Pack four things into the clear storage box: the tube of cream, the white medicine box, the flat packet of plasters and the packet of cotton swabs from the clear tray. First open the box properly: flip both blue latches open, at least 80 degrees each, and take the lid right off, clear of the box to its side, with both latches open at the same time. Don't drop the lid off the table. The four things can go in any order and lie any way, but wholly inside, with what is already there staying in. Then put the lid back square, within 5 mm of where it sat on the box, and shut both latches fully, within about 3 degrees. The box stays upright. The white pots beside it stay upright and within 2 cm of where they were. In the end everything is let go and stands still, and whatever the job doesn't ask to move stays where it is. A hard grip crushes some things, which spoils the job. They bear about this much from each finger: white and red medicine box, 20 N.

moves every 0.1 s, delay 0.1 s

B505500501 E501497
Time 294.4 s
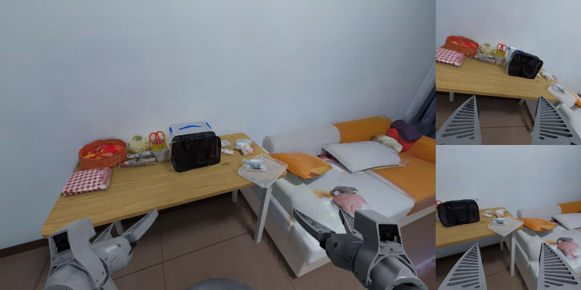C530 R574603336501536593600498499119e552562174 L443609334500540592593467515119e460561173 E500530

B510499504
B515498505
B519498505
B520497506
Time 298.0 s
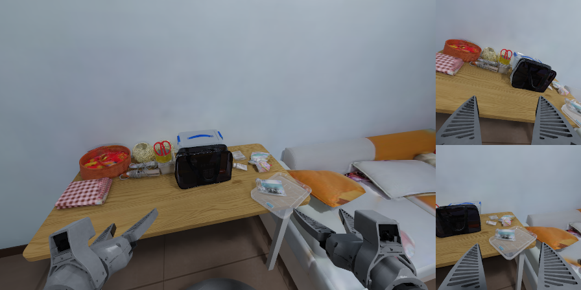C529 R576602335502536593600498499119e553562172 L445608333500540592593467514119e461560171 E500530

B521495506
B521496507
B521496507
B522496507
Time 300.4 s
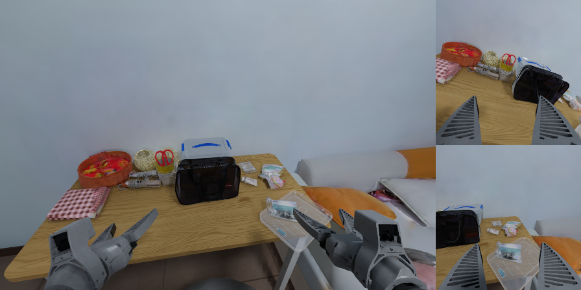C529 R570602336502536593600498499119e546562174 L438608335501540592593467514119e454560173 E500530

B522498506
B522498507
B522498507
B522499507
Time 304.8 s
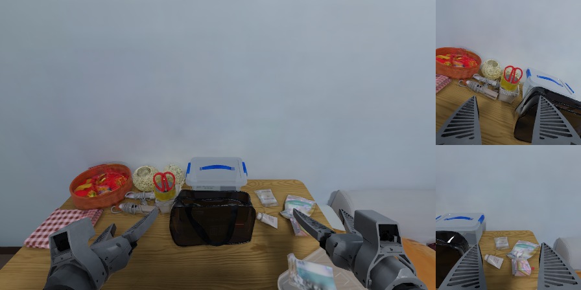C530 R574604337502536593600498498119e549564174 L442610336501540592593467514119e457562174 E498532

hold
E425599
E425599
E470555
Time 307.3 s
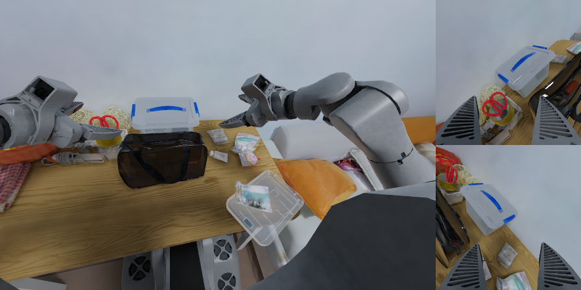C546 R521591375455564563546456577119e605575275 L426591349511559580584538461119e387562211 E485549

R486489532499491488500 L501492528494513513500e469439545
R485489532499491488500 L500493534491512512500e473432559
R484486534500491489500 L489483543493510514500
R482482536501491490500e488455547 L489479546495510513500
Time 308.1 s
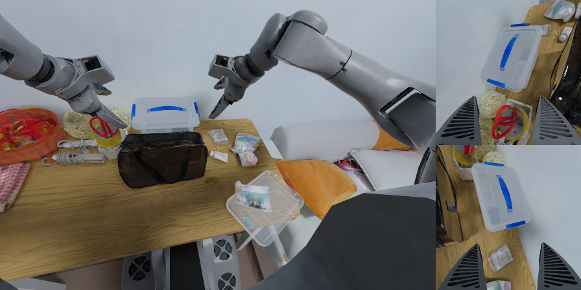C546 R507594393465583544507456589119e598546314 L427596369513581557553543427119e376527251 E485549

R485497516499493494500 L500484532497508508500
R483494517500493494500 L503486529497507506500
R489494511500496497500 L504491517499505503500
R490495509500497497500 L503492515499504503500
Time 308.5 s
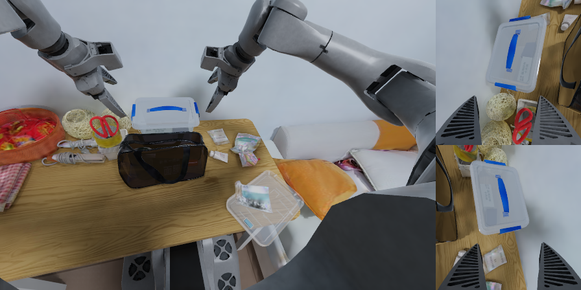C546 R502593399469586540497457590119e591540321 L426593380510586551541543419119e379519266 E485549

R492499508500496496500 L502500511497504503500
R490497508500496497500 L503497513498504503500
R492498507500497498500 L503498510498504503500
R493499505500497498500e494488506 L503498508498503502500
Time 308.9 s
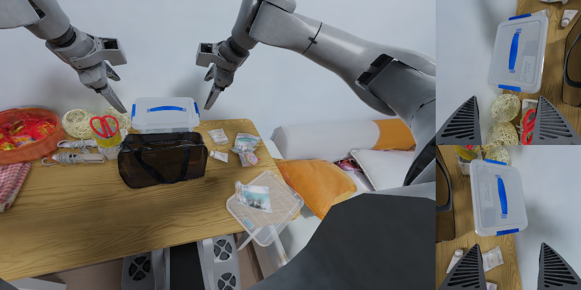C546 R499593402471588538491459591119e587537324 L426594384508588546535541416119e382517271 E485549

R495500504499497498500e495487506 L503498507499503502500
R494495506500498498500 L502499507499503502500e505487508
R494498504500498498500 L502500506498503501500e505485508
R494499503500497498500 L501493510500502502500
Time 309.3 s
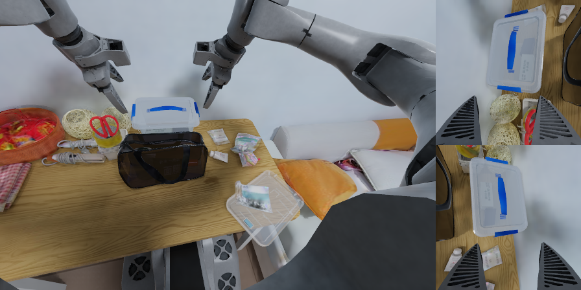C546 R498594403473589536488460591119e585534326 L427595385507590544532539414119e384514275 E485549

R497499503 L502496506
R498499502 L503499501
Re501494501 L501500500
Re501495501
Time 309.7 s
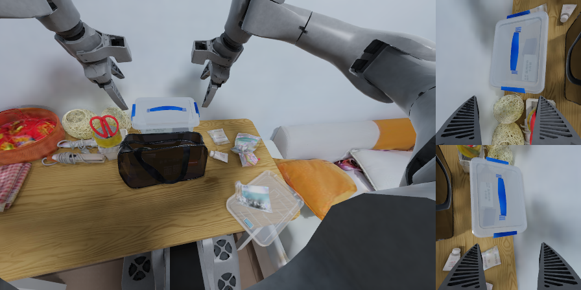C546 R497594404474590535486460591119e583533327 L427594387507590544530540414119e385512276 E485549

R499497501
hold
hold
hold
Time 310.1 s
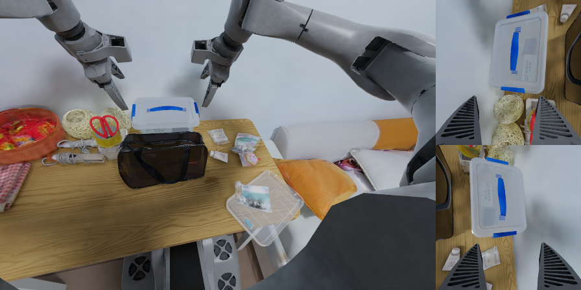C546 R497593404474590536485460590119e582532327 L427594387507590544530540413119e386512278 E485549

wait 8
R491512503498500496460 L505512506495500503460
R482523507496499491460 L510523513491500506460
R476522510496498489460 L516522518491500506460
R475519510496498490460 L517521518492501506460
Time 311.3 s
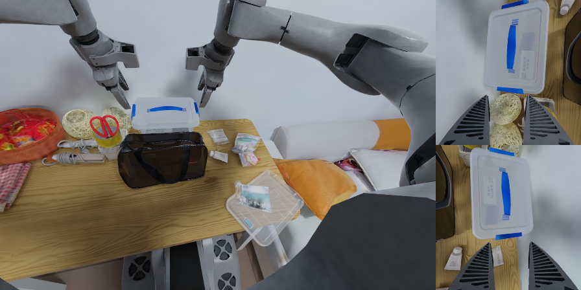C546 R494601406481593531482466592070e574531330 L428601390501593536528534410070e393511285 E485549

R478518509496498491460 L515521516493501506460e542488534
R481516508497498492460e456489504 L514518513494501505460e541487528
R486510506499498494473e468488502 L510505514497500503474
R489503507501499498494 L507507509
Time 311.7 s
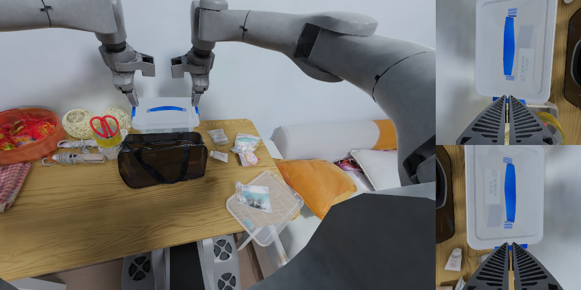C546 R488611408493597524476475594003e556530332 L432609395494596526526527407002e407508298 E485549

R494507503 L505512502
R498511501 L503514500
R499512499 L502512500e505497503
R499510499e500498501 L501510500e505495502
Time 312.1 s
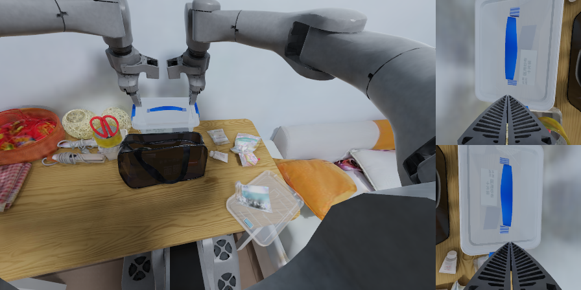C546 R485613409493596525475474593000e552529332 L434615395493597524525525407000e411509300 E485549

R499507499e500495501 L501501504
R498499504 L501503502
R499501503 L501506500
R499504501 L501507499
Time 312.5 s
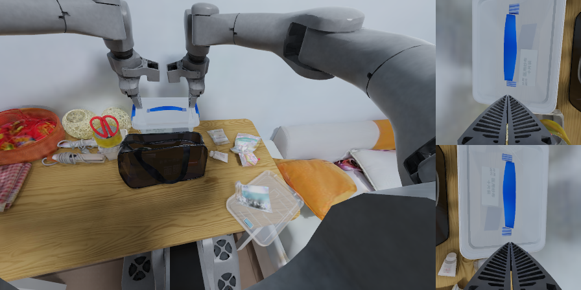C546 R485616409494597525475474593000e552529332 L434615396493596525525526407000e412508300 E485549

R500506500 L501508499
R500506499 L501506499e504497502
R500504499 L502504499e503495501
R500502500e501496501 L502502499
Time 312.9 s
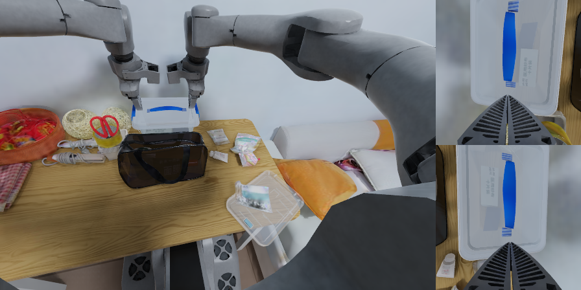C546 R485617409493596525475474593000e552529332 L434617397493596526525527407000e413508301 E485549

R500502500e501496501 L502503498
L501502499
R500502499 L501502499
R500502499 L501502499
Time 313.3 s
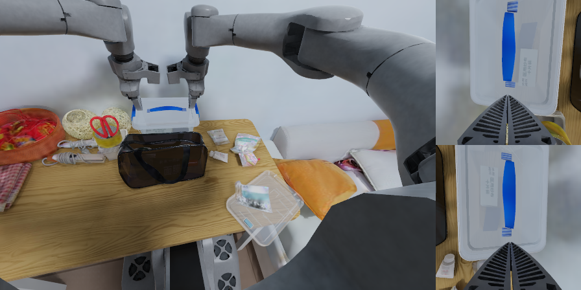C546 R485617410493596526475474593000e551528332 L434617396493596525525526407000e413507301 E485549

L501503499
R500502499 L501503499
L501501499
R500501499 L500500499
L498500498
L495500498
R501502499 L493500497
R501502499 L492500497
L490499497
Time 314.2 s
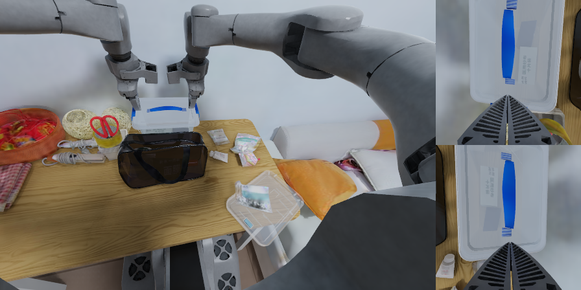C546 R485617410493596526475474593000e551528332 L432616396493596525525526407000e411507300 E485549

L488499497
Re501494502 L486499497e494493496
Re501494502 L484499496e493493495
L483497499
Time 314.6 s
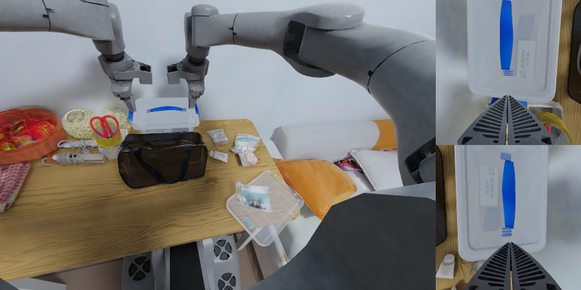C546 R485617410493596526475473593000e552527333 L428617394493597525525525407000e409505298 E485549

L481500497
R501502499 L486506498
R501502499 L491511500
L496511500
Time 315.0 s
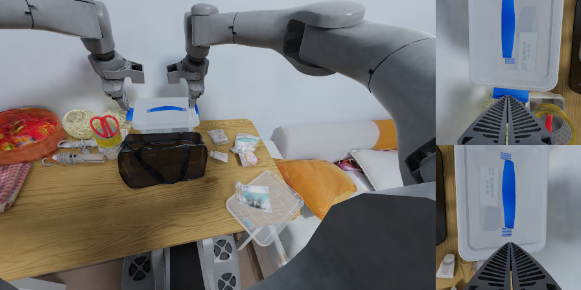C546 R485617410493596526475473593000e551527333 L422617393493597525525526407000e406505296 E485549

L497507499
L498494500
L499484501
L514484505
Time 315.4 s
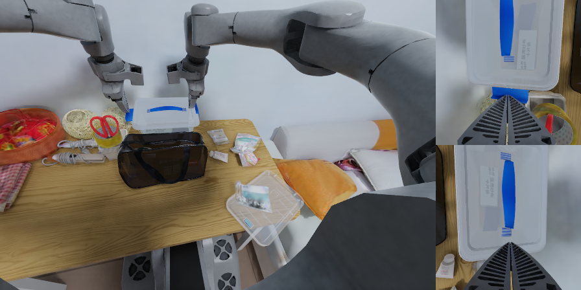C546 R485617410493596526475473593000e551527333 L422616393494597525525526407000e407505297 E485549

L527491509
L531496508
L524502506
L518508504
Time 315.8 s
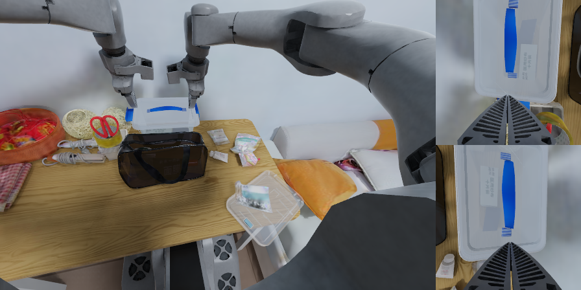C546 R485617410493596526475473593000e551527333 L431613396493596526525526407000e411503299 E485549

L510512501
Re501495501 L503513500
Re501495501 L500509500
L500504500
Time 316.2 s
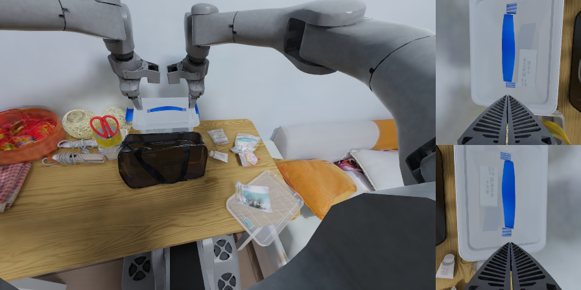C546 R485617410493596526475473593000e552526333 L434617396493597525525526407000e414505301 E485549

R501500499 L500502500
R501499499 L500502500
R504499500 L500503500
R506500500 L500503499
R509500501 L500503499
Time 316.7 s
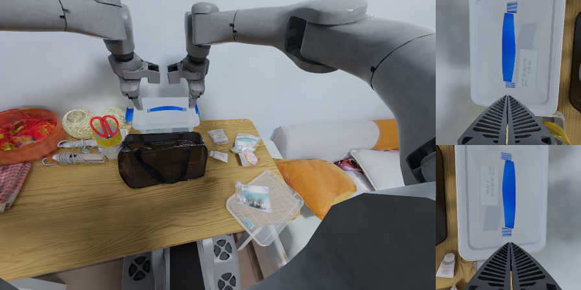C546 R486617410493596525475474593000e552525333 L434617397493596526525526407000e414506301 E485549

R509499502 L499503499
R511498504 L499503499
R512497504 L499503499
R514497504 L499503499
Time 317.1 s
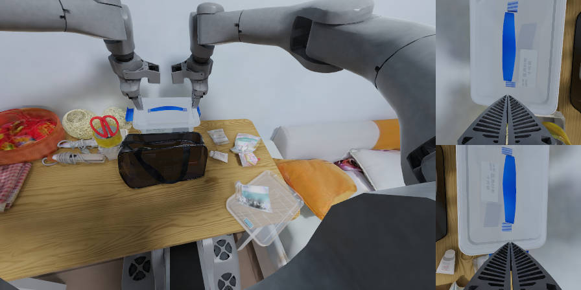C546 R489617410493597525475474593000e555525333 L434617397493596526525527407000e414505301 E485549

R516497505 L499503498e502497501
R518498506 L500503498e502496501
R519499507 L500502499
R514504506 L500502498
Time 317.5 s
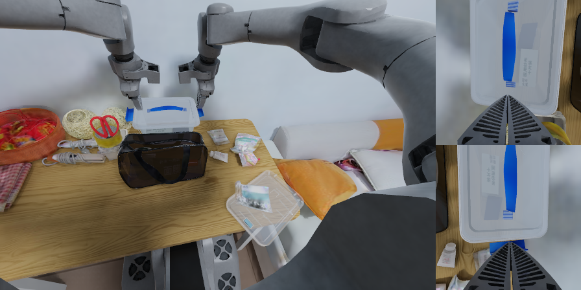C546 R496617412493597524475475594000e560524333 L434617397493596526525527407000e414504301 E485549

R509509505 L501502498
R504508503 L501503498
R502506501 L500503498
R501495502 L500499498
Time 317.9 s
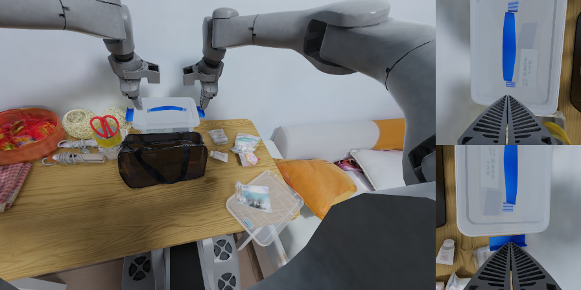C546 R498619412493597525475474593000e562525333 L434617397493596526525527407000e414504301 E485549

R501488502 L500497498
R500484502 L500496499
R502479503 L500488500
R505475503 L501481501
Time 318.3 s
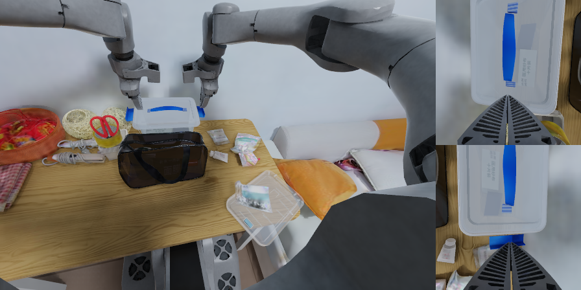C546 R497614412493597524475475593000e562523333 L435615396493597525525526407000e414503301 E485549

R505482504 L500486501
R503492503 L499495501
R502497502
R502497502
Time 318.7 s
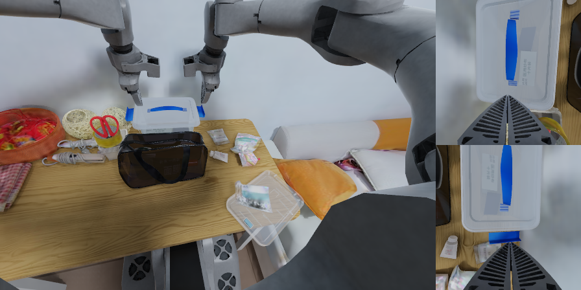C546 R498610412493597525475474593000e563520333 L435611396493597525525526407000e415501300 E485549

R502498502
R502498502
R502498502
R501499502
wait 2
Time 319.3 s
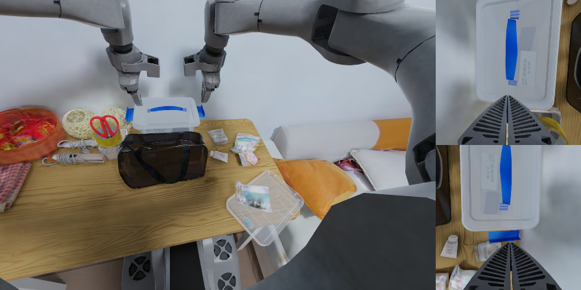C546 R498610413493597525475474593000e563520333 L434611396493597525525526407000e415501300 E485549

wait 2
R513495497499501501540 L506487501499501498538
R527489494498502502540 L511473503499501496538
R525489496498502503540 L510474506500501497524
R520501486496504505533 L515489506499502493500
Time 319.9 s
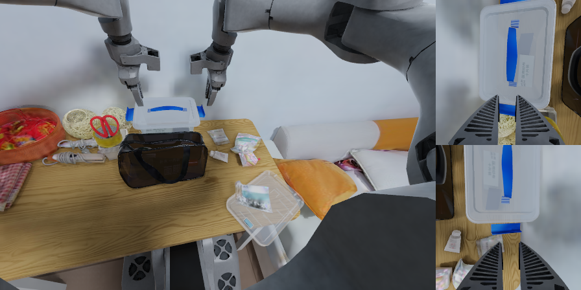C546 R506606412492597524478475594044e571519332 L437604397497597524526524406036e415499300 E485549

R517511474494505507523 L523498506498503489500
R518513474494506507509 L522503506497503488500
R519516473493506507500 L523505505497503488500
R519517471493506507500 L526506506497502488500
